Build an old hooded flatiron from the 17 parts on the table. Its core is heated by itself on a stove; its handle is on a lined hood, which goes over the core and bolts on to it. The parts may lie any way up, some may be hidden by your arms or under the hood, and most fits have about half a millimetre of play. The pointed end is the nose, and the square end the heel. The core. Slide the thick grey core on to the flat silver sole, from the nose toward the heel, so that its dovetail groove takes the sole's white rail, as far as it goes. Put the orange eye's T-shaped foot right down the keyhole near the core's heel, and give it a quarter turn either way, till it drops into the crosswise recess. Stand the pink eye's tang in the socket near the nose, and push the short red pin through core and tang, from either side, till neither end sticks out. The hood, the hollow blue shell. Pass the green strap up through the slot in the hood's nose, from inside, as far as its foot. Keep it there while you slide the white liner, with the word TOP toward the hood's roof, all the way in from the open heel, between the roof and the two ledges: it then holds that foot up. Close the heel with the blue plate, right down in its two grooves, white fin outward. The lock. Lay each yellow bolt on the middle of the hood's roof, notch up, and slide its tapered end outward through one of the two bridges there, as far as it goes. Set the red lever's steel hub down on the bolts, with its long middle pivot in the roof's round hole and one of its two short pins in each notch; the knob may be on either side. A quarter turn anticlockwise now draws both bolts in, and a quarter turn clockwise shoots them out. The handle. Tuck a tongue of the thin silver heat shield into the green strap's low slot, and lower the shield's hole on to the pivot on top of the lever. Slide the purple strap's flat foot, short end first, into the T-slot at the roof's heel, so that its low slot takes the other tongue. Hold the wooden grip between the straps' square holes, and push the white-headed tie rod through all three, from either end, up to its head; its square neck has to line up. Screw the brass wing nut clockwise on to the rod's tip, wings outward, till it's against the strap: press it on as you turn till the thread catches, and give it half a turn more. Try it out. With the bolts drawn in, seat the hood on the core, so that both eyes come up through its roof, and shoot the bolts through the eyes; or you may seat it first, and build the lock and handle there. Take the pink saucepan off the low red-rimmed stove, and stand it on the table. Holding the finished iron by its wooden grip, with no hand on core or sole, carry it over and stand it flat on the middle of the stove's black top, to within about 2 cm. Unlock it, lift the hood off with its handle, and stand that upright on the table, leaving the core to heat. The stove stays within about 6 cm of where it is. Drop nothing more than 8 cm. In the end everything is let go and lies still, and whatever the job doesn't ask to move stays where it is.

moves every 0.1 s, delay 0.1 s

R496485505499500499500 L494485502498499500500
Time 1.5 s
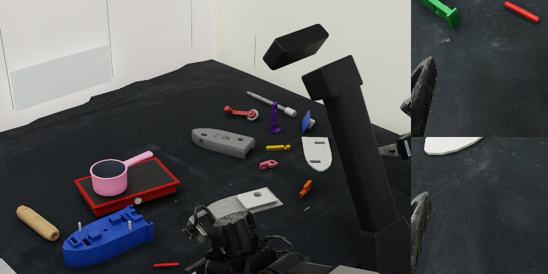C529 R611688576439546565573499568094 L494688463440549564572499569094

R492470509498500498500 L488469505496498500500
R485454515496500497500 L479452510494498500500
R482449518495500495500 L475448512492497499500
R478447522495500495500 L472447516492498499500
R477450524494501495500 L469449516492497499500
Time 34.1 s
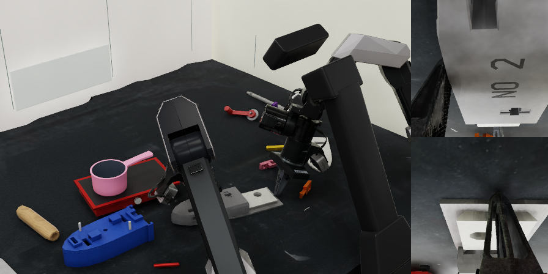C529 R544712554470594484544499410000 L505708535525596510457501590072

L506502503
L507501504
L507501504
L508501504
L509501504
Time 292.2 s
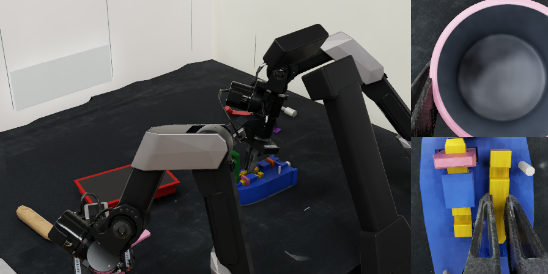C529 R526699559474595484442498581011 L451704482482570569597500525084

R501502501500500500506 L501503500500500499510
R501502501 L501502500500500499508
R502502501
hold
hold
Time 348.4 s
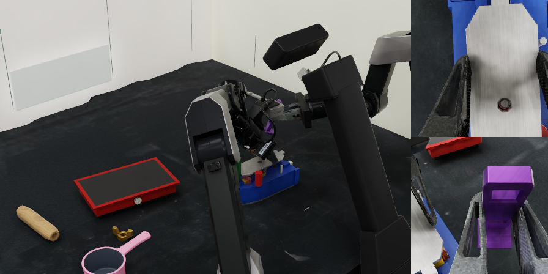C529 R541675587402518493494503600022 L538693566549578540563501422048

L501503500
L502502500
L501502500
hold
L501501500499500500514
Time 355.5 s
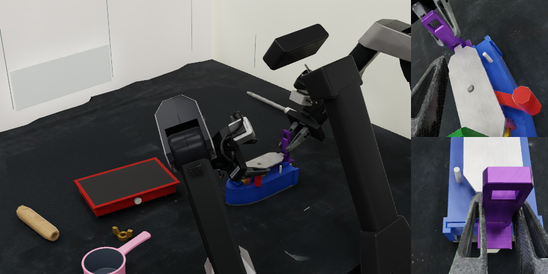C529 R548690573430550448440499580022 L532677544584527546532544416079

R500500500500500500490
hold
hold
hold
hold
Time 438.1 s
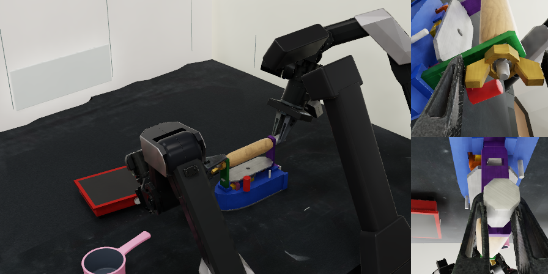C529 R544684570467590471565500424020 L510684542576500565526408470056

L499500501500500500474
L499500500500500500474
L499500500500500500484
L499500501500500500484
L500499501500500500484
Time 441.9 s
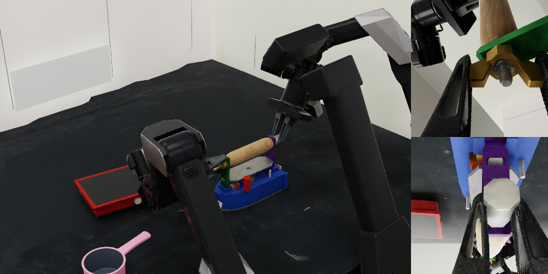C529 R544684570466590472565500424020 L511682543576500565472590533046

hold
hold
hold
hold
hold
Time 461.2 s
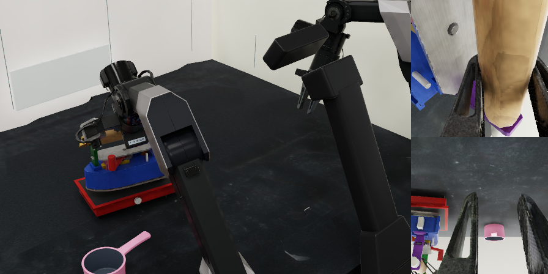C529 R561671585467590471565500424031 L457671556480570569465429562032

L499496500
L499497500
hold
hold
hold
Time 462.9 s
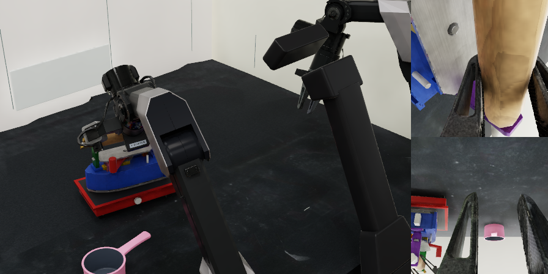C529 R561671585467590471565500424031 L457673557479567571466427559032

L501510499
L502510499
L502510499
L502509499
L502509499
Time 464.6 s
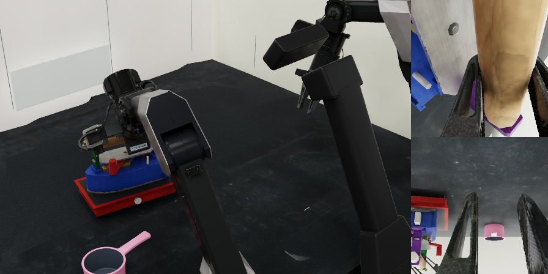C529 R561671585467590471565500424031 L457674557478565572467425557032

L503515497496501498490
L503515498496501498490
L503515497496500498490
L503515498496500498490
L503515498496501497490
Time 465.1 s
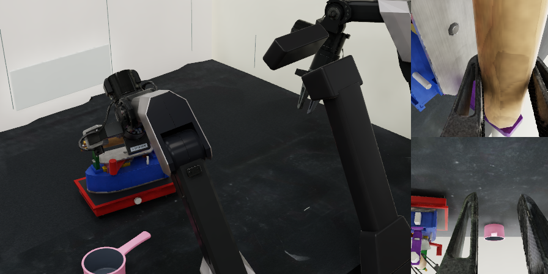C529 R561671585467590471565500424031 L457674557477565573467425557032

L503514498496501497490
L502513498496501498490
L503512498497500498490
L502511498497500499490
L502509498497500499490
L502508499
L502508499
L502508499
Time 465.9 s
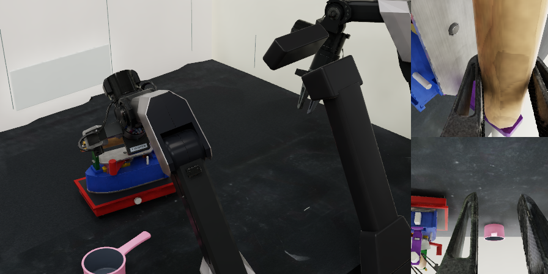C529 R561671585467590471565500424031 L457674557478565573466425557032

L502508499
L502508499498501499518
L502507499498501499518
L502506499498500499513
hold
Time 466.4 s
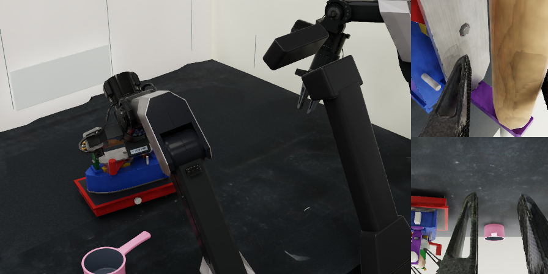C529 R561671585467590471565500424031 L458676556478567571466427559049

hold
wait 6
L501486494
L501472488
L500471484499505504484
L498473482499511509483
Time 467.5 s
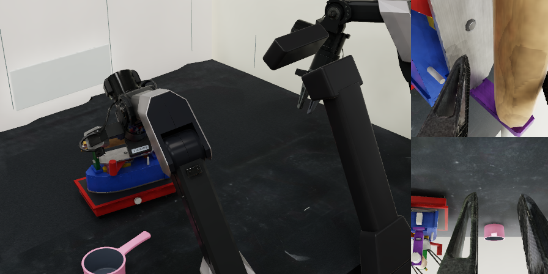C529 R561671585467590471565500424031 L459675554481570569467429563046

L494480484498513511490
L490486485497512512500
L488488487497512513500
L488490486496512513500
L487491485495511513500
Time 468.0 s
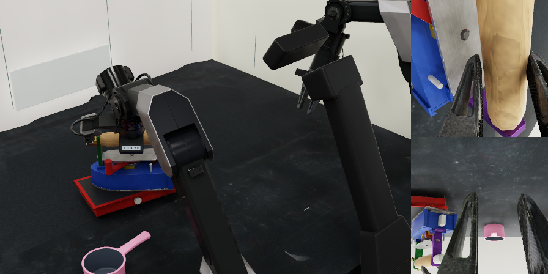C529 R561671585467590471565500424031 L460672548490573568502432573033

L487492485495511513500
L486493485495511513500
L485495485494511513500
L485497485494511513500
L485499486494510513500
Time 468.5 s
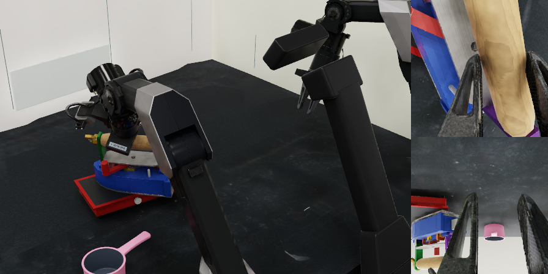C529 R561671585467590471565500424031 L459670543494576565532440573033

L485500486493510514500
L485502485492511514500
L485504485492511513500
L486506484491511512500
L487508484491511512500
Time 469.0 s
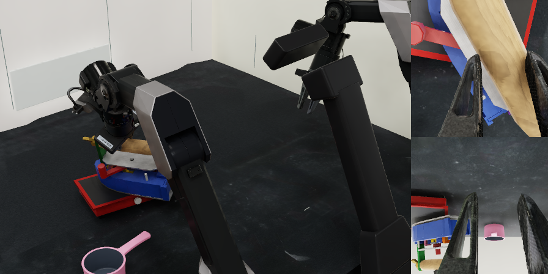C529 R561671585467590471565500424031 L456668538493580560565458563033

L488509484490511512500
L489511484489511511500
L489513484489511511500
L489516490491507508500
L491520493492502504500
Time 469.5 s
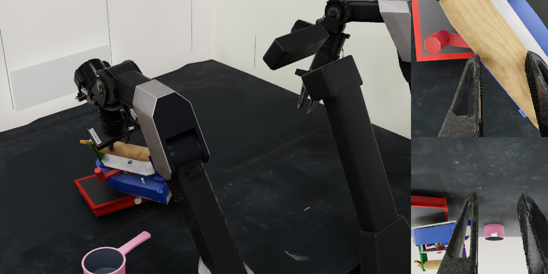C529 R561671585467590471565500424031 L453667535490582556584476549033

L492523495493501502500
L493525496493502502500
L494528495492502501500
L494530495491501500500
L494530495491500499500
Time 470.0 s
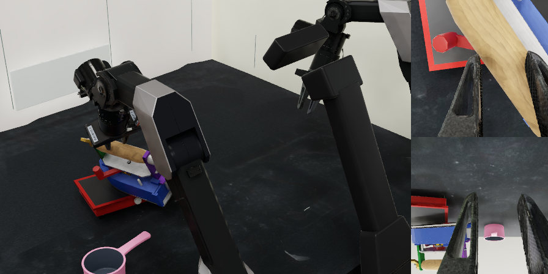C529 R561671585467590471565500424031 L452667536488581557588482544033

L494530494491498498500
L494530494491498498500
L494530494491498498500
L495530494491498498500
L494530494491498498500
L494530494491498498500
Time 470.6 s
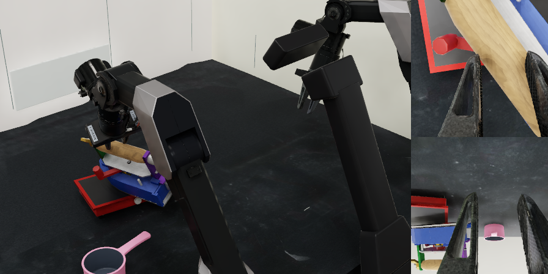C529 R561671585467590471565500424031 L452667536488581557589483542033

L494530493491498498500
L494530493491498498500
L494533493490497498500
L494537493489496498500
L496535494490496498500
L497532495490497499500
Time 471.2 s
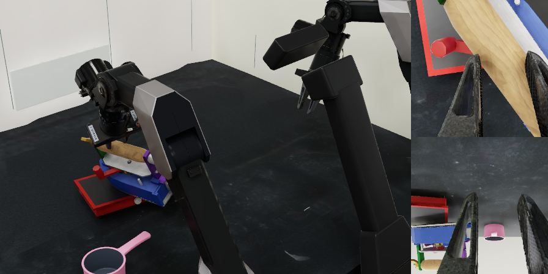C529 R561671585467590471565500424031 L453667537488580559589482543033

L498531495491497499500
L499530496492497499500
L499529496492497500500
L499527496492497501500
L499526496492497501500
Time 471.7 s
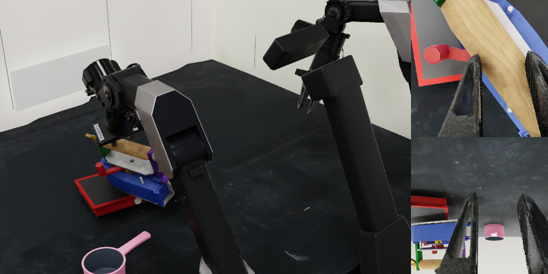C529 R561671585467590471565500424031 L455668540487578561589483542033

L499525495493496501500
L499523495494496501500
L499522495493497501500
L499521495494497501500
L500520497495497501500
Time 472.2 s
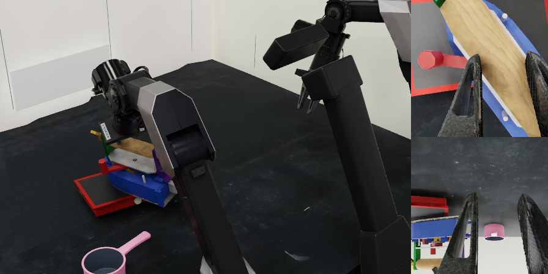C529 R561671585467590471565500424031 L457668543484576563589484542033

L501519497495497501500
L501518497495497501500
L500517496496497501500
L500516496496498501500
L499514494496497502500
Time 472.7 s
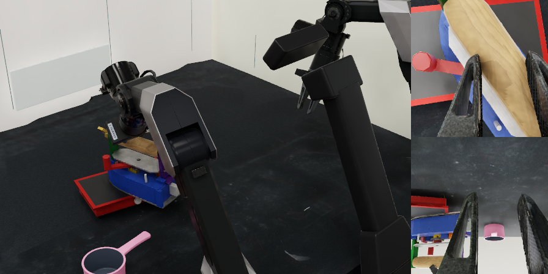C529 R561671585467590471565500424031 L460669547482573566590484542034

L499513495496497502500
L499512495496497501500
L499512496496498501500
L499511496497499501500
L500511497497499501500
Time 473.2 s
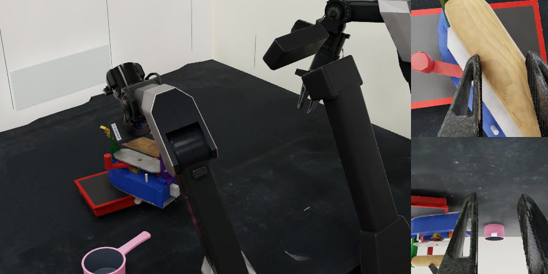C529 R561671585467590471565500424031 L460670548479571567589486543034

L501511498497499501500
L501511499498499501500
L501512499
L501513499497499500500
L501513499496500499500
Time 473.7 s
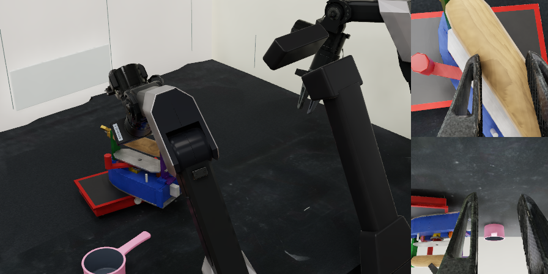C529 R561671585467590471565500424031 L461670548477570568589487544034

L501513499496500499500
L501513499496500499500
L501513499496500499500
L501513499497500498500
L501513499497500498500
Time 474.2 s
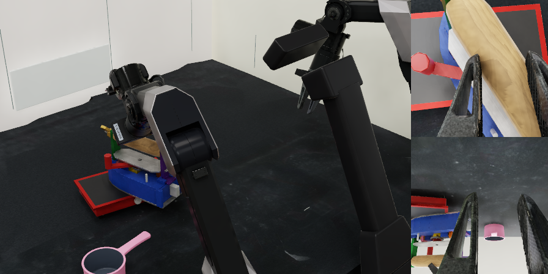C529 R561671585467590471565500424031 L461670548476570567589488545034

L500513499497500499500
L500513499497501499500
L501510499496501498500
L503507499496501498500
L502503499497501498500
L501498498
L501492498499500498500
L502487498500499497500
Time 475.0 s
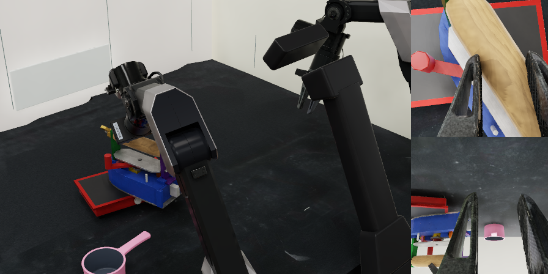C529 R561671585467590471565500424031 L461670547478573565589488544034

L500487497503497492522
L496487497506494488522
L492486496507491487513
L492484496508491487500
L494485496509491486500
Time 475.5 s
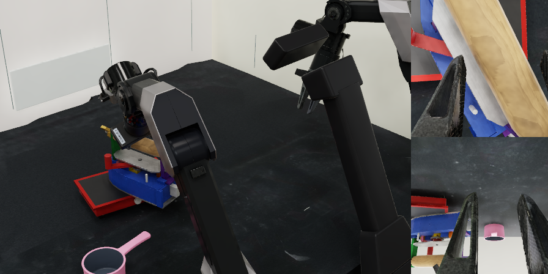C529 R561671585467590471565500424031 L464670545492576564579465551055

L494486495508491486500
L494488495508491486500
L494490495509491486500
L494491496509492488500
L494490495508492490500
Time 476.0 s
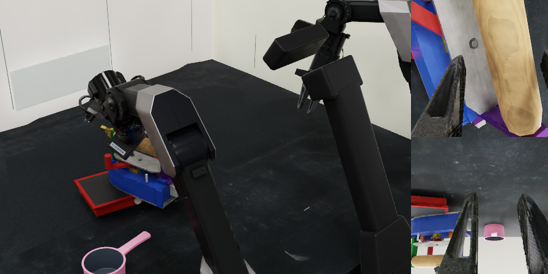C529 R561671585467590471565500424031 L464673542506572569555440557055

L494488497507494493500
L494489497507494493500
L494490497507493491500
L494490496506494494500
L494489497505497500500
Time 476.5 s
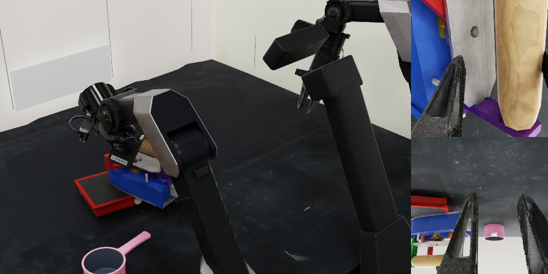C529 R561671585467590471565500424031 L465674541514566574536427558055

L494488499504498503500
L494488499503498503500
L494488500503498503500
L494488500503499504500
L494488500503499504500
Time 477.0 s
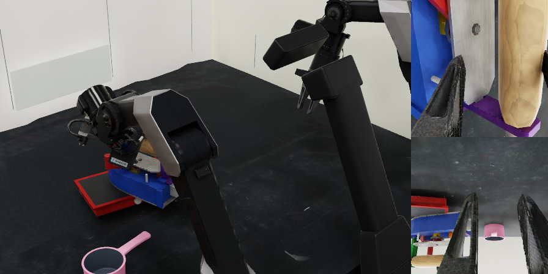C529 R561671585467590471565500424031 L465674541514565574535426558055

L495489500503499503500
L497492501502499502500
L498495501
L499498501
hold
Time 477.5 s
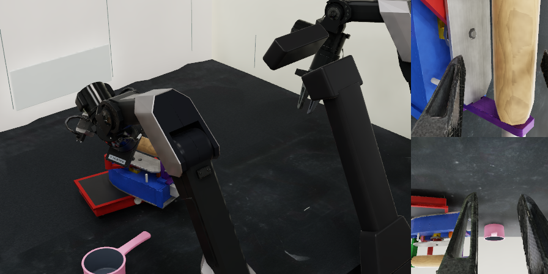C529 R561671585467590471565500424031 L463671540512564576536426557055

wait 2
L501500508501500501500
L501501514502499501500
L502501515
L501508511
L501509509
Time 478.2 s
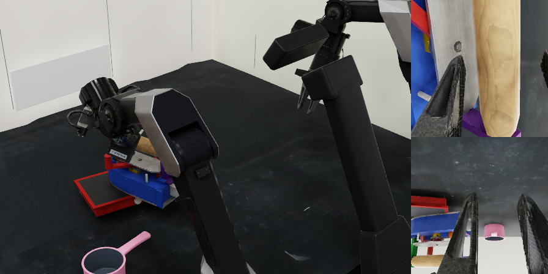C529 R561671585467590471565500424031 L463670545509562578537425555055

L501510508
L501509508
L501508506
L501508505
L501508505
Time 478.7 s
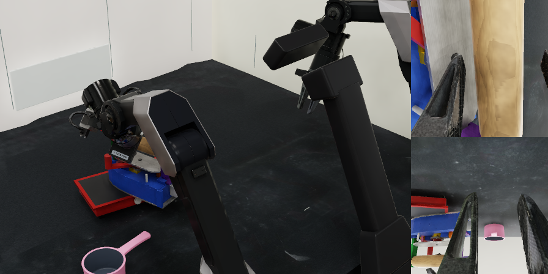C529 R561671585467590471565500424031 L463672547509562578537425556055

L502507504500500500460
L501505502500500500460
L502505500499500499473
L503502501500501499483
L503502501500501499483
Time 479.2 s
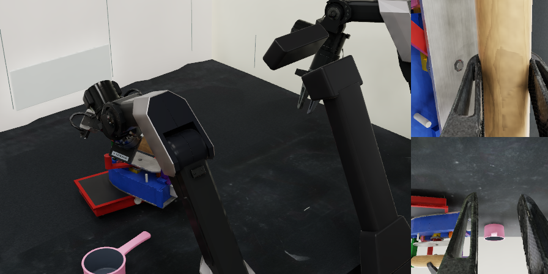C529 R561671585467590471565500424031 L463674548508563578537426556032

L503502501500501499483
L503501501
L502501501
L502501501
L502502501
L502501501
L502501501
hold
L501502500
L501502500
hold
L501494500
L501487499
L501482499499498499490
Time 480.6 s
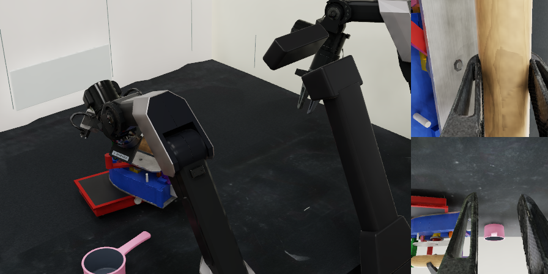C529 R561671585467590471565500424031 L464674549509563577537426556032

L498477500501496500490
L494477501503490502490
L490477502504484504490
L487477502504481505490
L485477501504479506490
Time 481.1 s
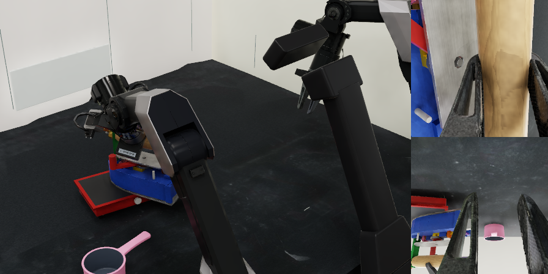C529 R561671585467590471565500424031 L465673550500567574524428565032

L484476501505478506490
L483476500505478506490
L482476500505478506490
L482477501505478506490
L481477502506478506490
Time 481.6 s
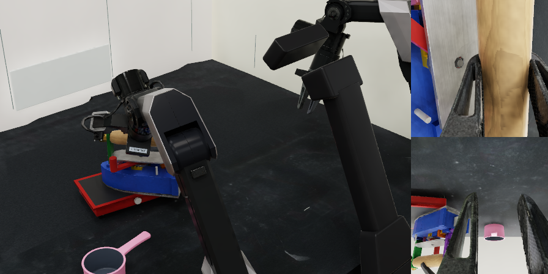C529 R561671585467590471565500424031 L462673551477568569505430571032

L481477503506478506490
L481478502506478505490
L480479502505477505490
L480480501505477505490
L480480501505477505490
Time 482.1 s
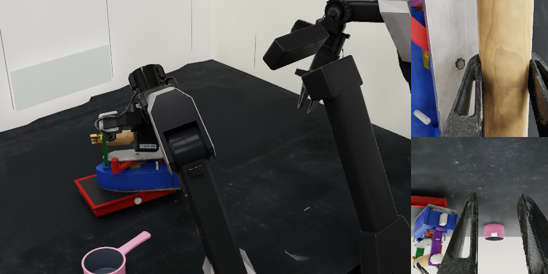C529 R561671585467590471565500424031 L459673553452568556482430569032

L480481500505477505490
L480482500504477505490
L483482499504484505490
L485482498505492504490
L486481496505494504490
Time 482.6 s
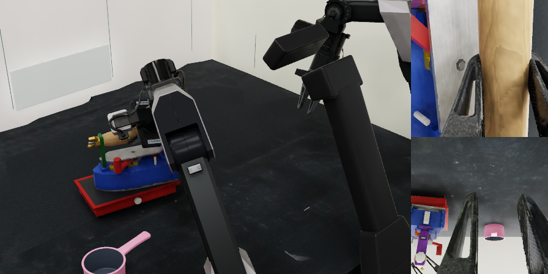C529 R561671585467590471565500424031 L457673555439567543469430565032

L487480496505495504490
L487480496505495504490
L486481495505494504490
L488481496505495503490
L490483497505496503490
L493484498504498502490
L496485499504499501490
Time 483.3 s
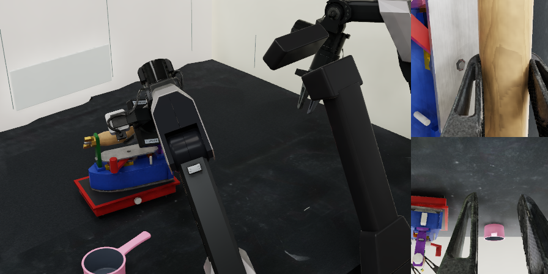C529 R561671585467590471565500424031 L454673554436565541468429563032

L499487500504500501490
L499489500504500501490
L500492500
L501497500
hold
